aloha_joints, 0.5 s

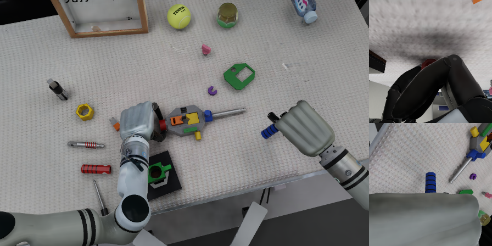R joints 36 -93 -26 -91 -75 102 -55, 334 -217 77, 34 19 -92, 70 61 38, 20, tips -15 98 108, -32 116 133, -29 87 77, -41 86 60, -60 81 54. L joints -51 -109 -19 -88 23 66 44, 409 59 15, -1 -71 -71, 100 -1 0, 28, tips 16 94 111, 42 118 138, 36 84 80, 49 85 63, 64 81 53. Camera 154 62 770, 31 -8 -95, -22 -98 0
[-0.889, -1.902, -0.340, -1.529, 0.397, 1.150, 0.773, 0.27, 0.016, 0.094, 0.111, 0.042, 0.118, 0.138, 0.036, 0.084, 0.080, 0.049, 0.085, 0.063, 0.064, 0.081, 0.053, 0.632, -1.622, -0.459, -1.586, -1.311, 1.778, -0.963, 0.19, -0.015, 0.098, 0.108, -0.032, 0.116, 0.133, -0.029, 0.087, 0.077, -0.041, 0.086, 0.060, -0.060, 0.081, 0.054]

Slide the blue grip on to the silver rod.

[-0.891, -1.898, -0.341, -1.525, 0.393, 1.146, 0.775, 0.00, 0.016, 0.094, 0.111, 0.042, 0.117, 0.138, 0.036, 0.084, 0.080, 0.049, 0.085, 0.063, 0.064, 0.081, 0.053, 0.641, -1.617, -0.320, -1.475, -1.148, 1.622, -0.555, 0.00, -0.015, 0.098, 0.108, -0.032, 0.116, 0.133, -0.029, 0.087, 0.077, -0.041, 0.086, 0.060, -0.060, 0.081, 0.054]
